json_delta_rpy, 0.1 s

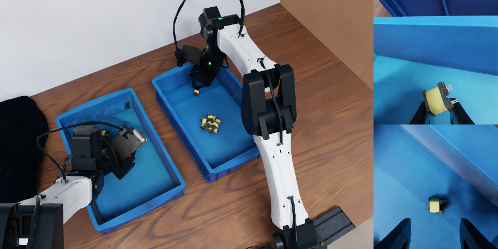R 530 -310 77, 24 21 -95, 63 -77 -2, 38. L 417 -45 67, 41 -69 -60, -91 -29 -28, 17. Camera -16 12 834, 47 -24 -85, -46 -89 0

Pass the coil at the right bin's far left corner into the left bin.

{"left": {"grip": 0.02}}
